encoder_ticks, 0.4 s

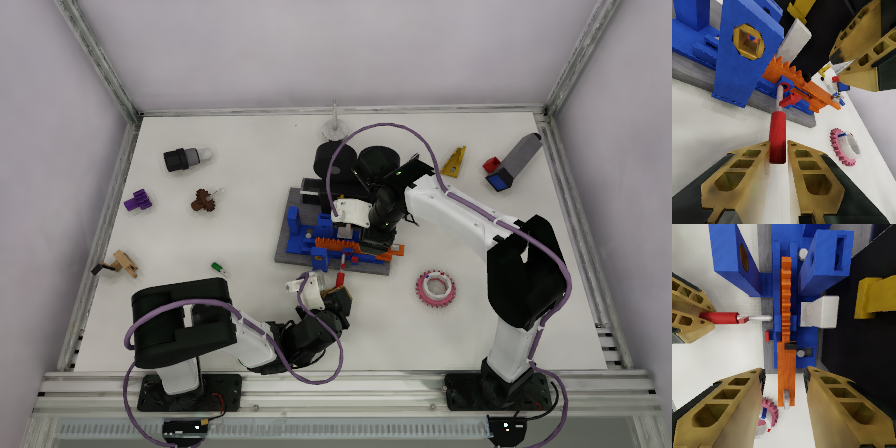R joints 36 104 83 -57 -8 -45, 296 -59 109, 7 24 -97, 99 -15 4, 37. L joints -75 100 22 44 -43 -63, 200 8 43, 82 -40 -41, -11 -81 57, 16. Camera -159 -4 966, 49 2 -87, 0 -100 -2
2455,3232,2993,1400,1952,1538,37,1197,3190,2303,2547,1557,1327,16

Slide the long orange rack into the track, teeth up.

2455,3232,2993,1400,1952,1538,38,1201,3194,2314,2550,1573,1334,0
